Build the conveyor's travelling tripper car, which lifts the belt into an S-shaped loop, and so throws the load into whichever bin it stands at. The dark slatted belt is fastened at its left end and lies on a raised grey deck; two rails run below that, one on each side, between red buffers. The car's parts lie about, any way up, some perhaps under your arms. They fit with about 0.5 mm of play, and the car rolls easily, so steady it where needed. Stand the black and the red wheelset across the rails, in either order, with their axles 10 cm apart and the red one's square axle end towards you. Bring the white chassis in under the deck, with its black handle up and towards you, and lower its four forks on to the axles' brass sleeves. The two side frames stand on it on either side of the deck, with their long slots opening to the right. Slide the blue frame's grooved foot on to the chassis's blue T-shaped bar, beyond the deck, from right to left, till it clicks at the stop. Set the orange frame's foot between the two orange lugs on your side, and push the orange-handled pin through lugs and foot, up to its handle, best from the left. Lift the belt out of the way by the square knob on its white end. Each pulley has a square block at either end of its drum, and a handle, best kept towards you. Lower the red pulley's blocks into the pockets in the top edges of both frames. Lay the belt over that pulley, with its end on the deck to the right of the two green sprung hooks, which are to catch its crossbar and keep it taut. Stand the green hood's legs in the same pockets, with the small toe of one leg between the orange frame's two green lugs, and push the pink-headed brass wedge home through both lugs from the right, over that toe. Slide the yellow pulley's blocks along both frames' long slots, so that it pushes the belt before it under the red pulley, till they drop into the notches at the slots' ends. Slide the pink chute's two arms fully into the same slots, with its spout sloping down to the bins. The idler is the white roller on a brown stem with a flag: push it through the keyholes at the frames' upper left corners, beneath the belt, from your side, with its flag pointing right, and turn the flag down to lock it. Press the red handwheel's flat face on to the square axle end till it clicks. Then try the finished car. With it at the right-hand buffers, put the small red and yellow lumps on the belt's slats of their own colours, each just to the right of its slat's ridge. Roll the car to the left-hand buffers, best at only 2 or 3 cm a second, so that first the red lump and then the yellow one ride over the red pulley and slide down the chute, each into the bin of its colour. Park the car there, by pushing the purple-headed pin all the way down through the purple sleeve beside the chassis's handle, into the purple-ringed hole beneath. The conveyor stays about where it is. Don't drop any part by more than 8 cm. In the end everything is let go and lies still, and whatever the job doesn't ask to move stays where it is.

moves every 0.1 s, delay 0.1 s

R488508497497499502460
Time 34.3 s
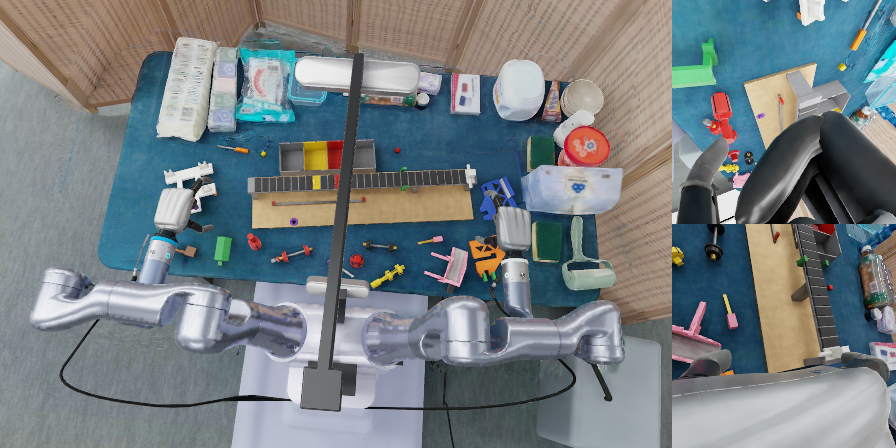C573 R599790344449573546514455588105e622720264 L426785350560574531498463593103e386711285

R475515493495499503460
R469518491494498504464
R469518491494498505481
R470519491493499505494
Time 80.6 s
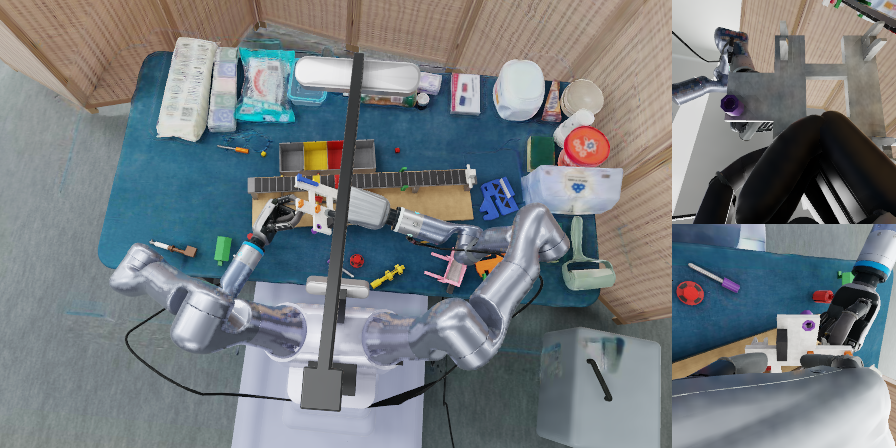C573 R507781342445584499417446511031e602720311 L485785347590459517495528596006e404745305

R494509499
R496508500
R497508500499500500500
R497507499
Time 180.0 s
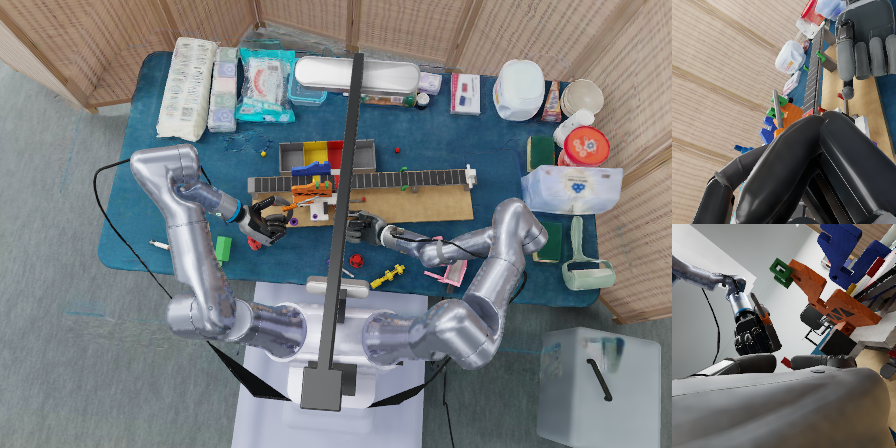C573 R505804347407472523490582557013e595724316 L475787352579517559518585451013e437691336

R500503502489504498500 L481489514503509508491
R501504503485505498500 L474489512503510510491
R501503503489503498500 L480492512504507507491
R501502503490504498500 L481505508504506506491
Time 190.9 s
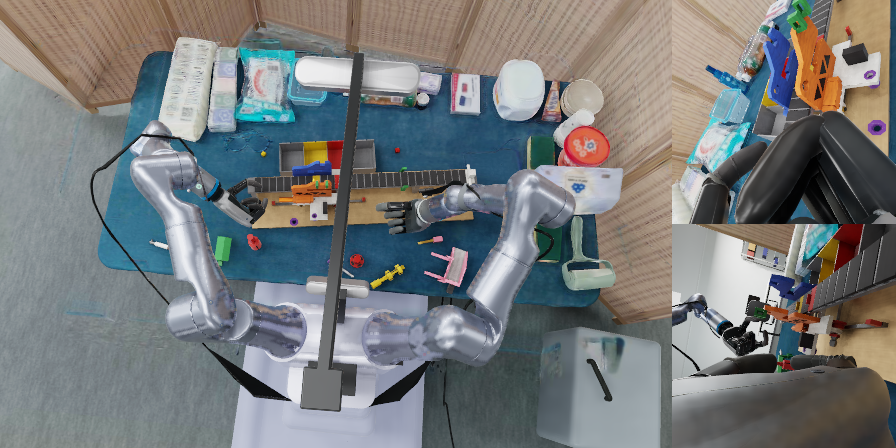C573 R535794351406513532522594526013e591684315 L457792360554553565529561426029e432702337

R530485497515490495500 L488502491485489501500
R529485497515490494500 L488504491485489501500
R530486497514491493500 L488504491484488502500
R530488497514491492500 L488505490484489502500
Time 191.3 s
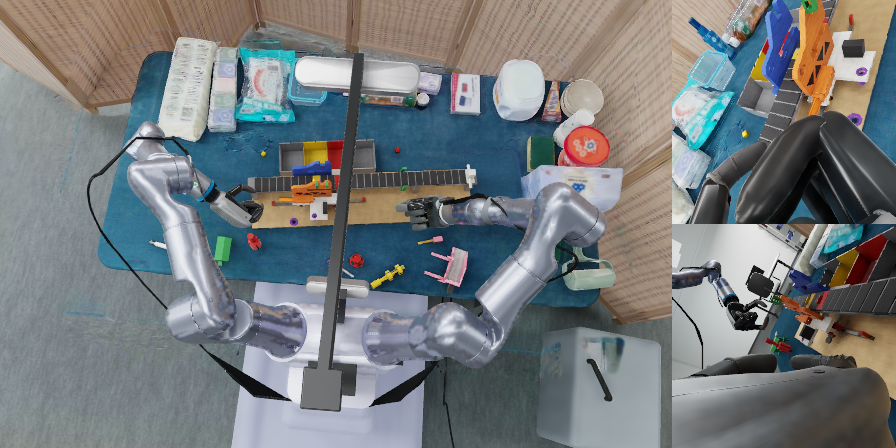C573 R545789350403516521524585546012e598680307 L454793357544566560541545421029e429706337

R530489497514492492500 L488505490485489502500
R530490496514492491500 L488505489484489502500
R530492496514493490500 L488504489484489502500
R529493496514493489500 L488504487484490502500
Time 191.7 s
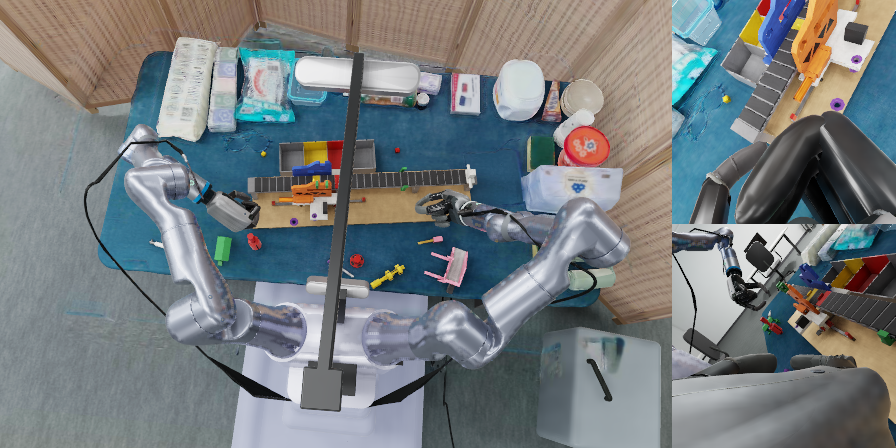C573 R557785348404525512526571566012e602675299 L451794353533580549554527420029e426711336

R529494496513494489500 L489504486485490502500
R518497498508497494500 L493503492492494502500
R516498498507498494500 L494501491492495502500
R517498497508497492500 L492501487489493503500
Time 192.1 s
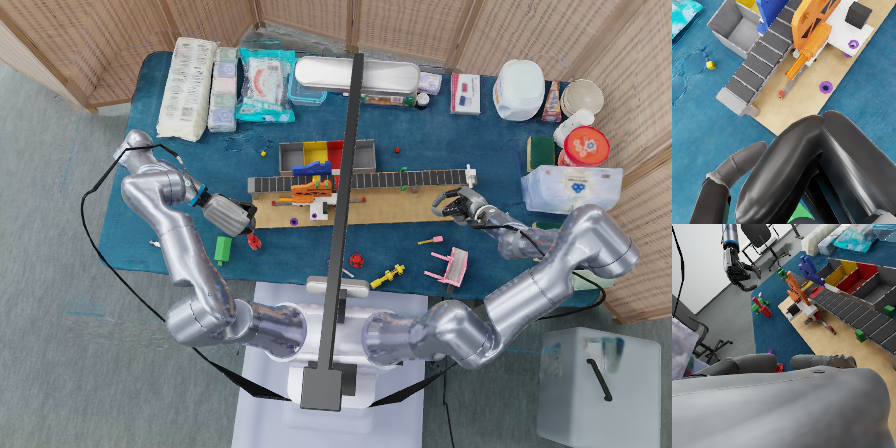C573 R566783347407535508528556578012e603673295 L448795349527589537562513423030e423715334

R518497498508498493500 L492501487490494503500e491498496
R510498499504499497500 L493502492494496502500e491498496
R509500498503500497500 L496501496497497501500
R509500498504499496500 L495501493495497502500
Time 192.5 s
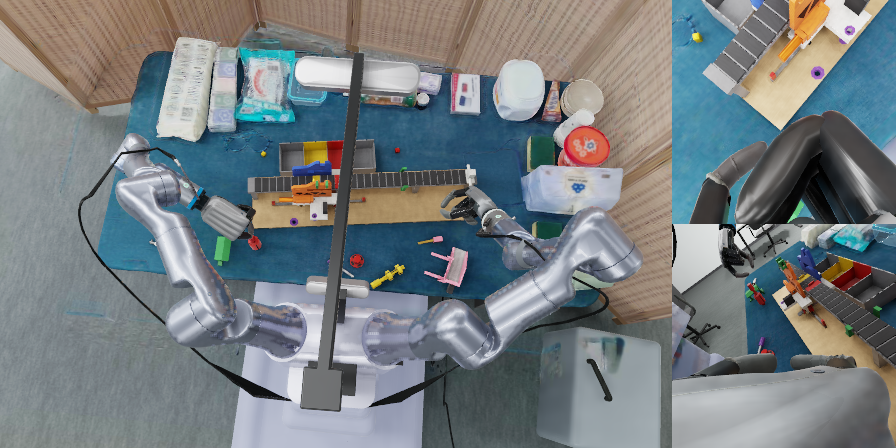C573 R571782346410543508529545584012e603672293 L447795344523593528568505427030e421714333

R509499498504500496500 L494501492495497503500
R508500498503499496500 L494501492495497502500
R508500499503499497500 L494501493495497503500
R508500498504499497500 L494501493495497502500
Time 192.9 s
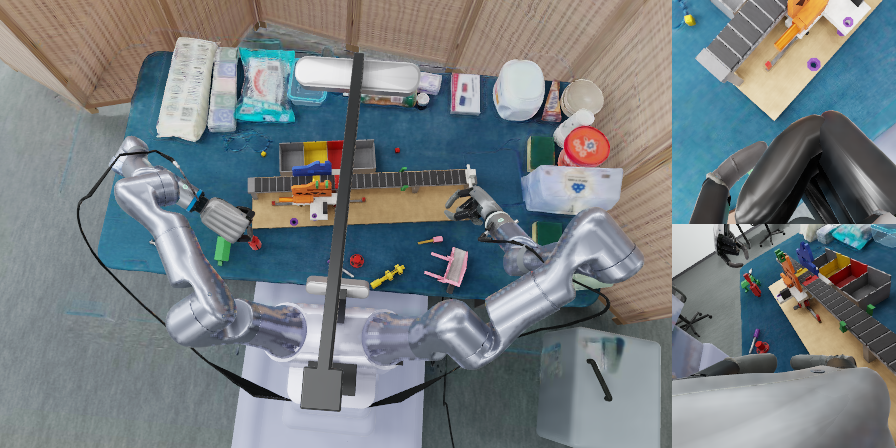C573 R574782346412547509529539587012e604672293 L446794341521595522571501429030e421713333

R508500498503500497500 L494501493496497502500
R504500498 L495501495498498502500e494496497
R502500499 L495502498e495496498
R502500499 L497501502
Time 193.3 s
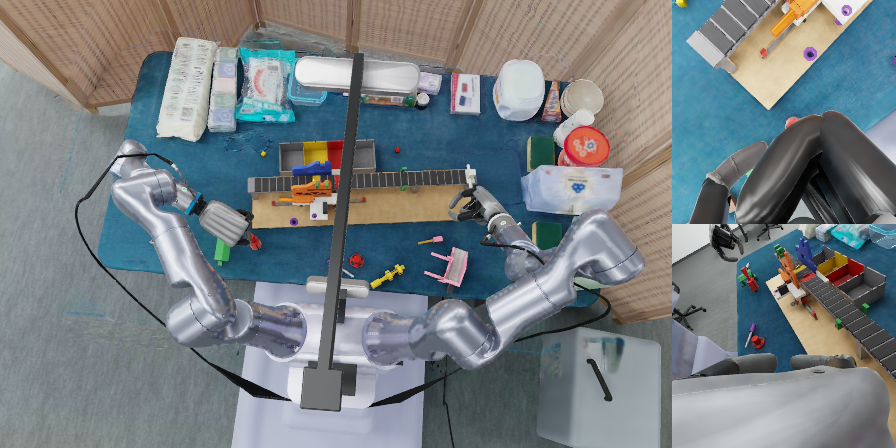C573 R575782345413549510530536588012e605673292 L446794339519596519572499431030e420712333

R502500499 L496502501
R502501499 L495502500
L496502500
L497502500
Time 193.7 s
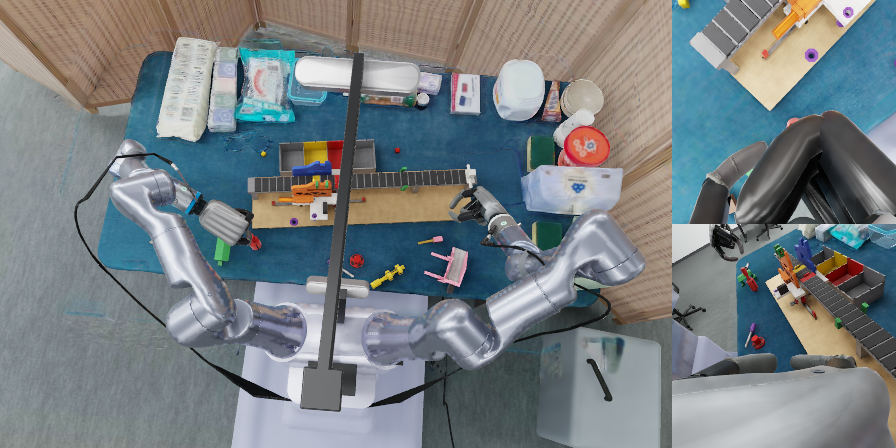C573 R576782345413549510530536588012e605673292 L445794339519596519572499431030e419712333

L498501500
L498501500
hold
hold
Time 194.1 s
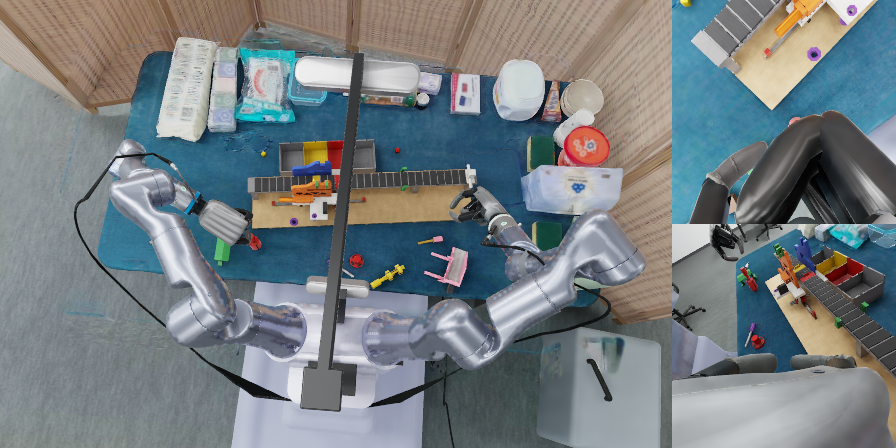C573 R576782345413549510530536588012e605673292 L445794340518596519572500431030e419712333

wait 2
L506505490
L510509483
L510508484
L506510494
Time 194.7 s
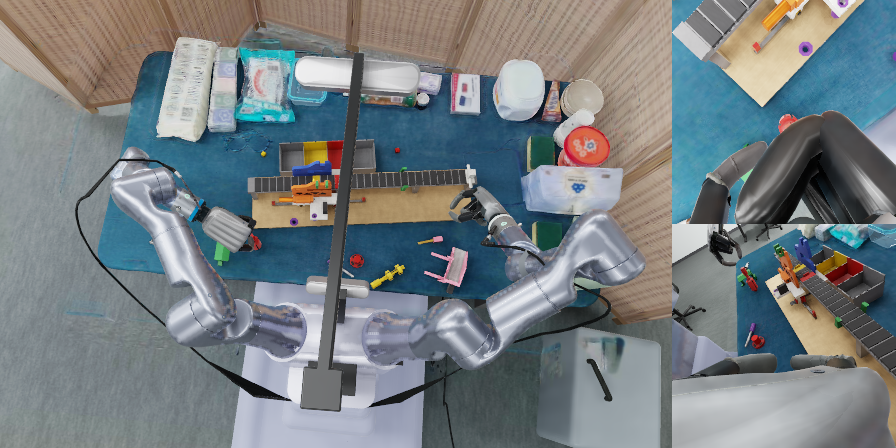C573 R576782345413549510530536588012e605673292 L448797334518596519572500431030e421711333

L503512501
L503513503
L503508503
L503506503
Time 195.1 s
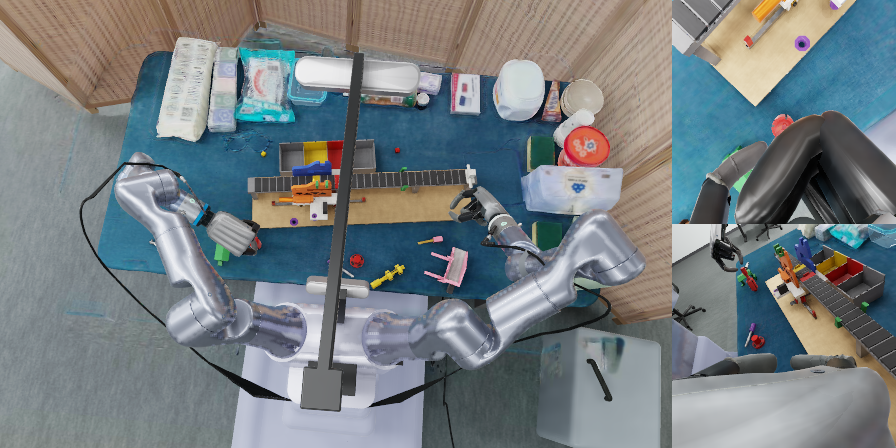C573 R576782345413549510530536588012e605673292 L448801334518597519572500431030e421713333

L502506503
L503507502
L503507502
L502505502
